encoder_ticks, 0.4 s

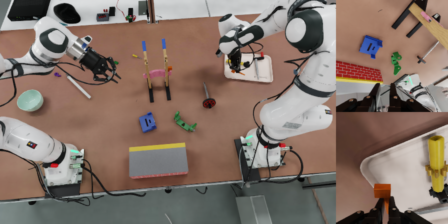R joints -8 20 20 -127 -29 119 -21, 439 -499 64, -29 -40 -87, 82 -57 -1, 11. L joints -29 -21 0 -148 -53 117 -38, 279 189 291, -30 -65 -69, 68 -66 32, 20. Camera -264 -18 1050, 42 -2 -91, -8 -100 -1
1963,2277,2278,602,1721,3401,1813,11,1713,1805,2048,363,1444,3374,1615,20

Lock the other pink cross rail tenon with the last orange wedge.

1951,2166,2343,482,1903,3534,1727,0,1713,1805,2048,363,1444,3374,1615,20
